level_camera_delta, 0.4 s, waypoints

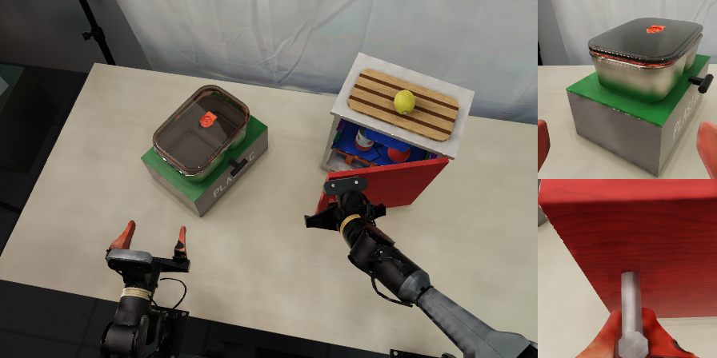R 148 789 312, -10 74 66, 99 0 14, 12. L -234 776 247, 11 18 98, 99 6 -12, 99. Camera 970, 0 90 43, 100 0 0

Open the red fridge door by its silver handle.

R501500498500501500520 L500500500500500500460
